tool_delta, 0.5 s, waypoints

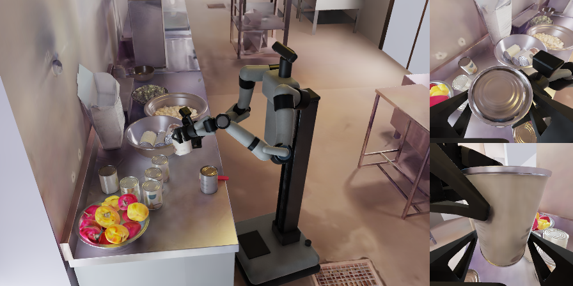R -145 1036 1488, -23 -16 -96, -97 14 21, 89. L -156 971 1494, -63 54 55, 69 8 72, 85. Camera 1280, 0 56 83, 100 0 0

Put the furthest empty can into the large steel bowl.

R501501506500499500490 L499500500500500500495
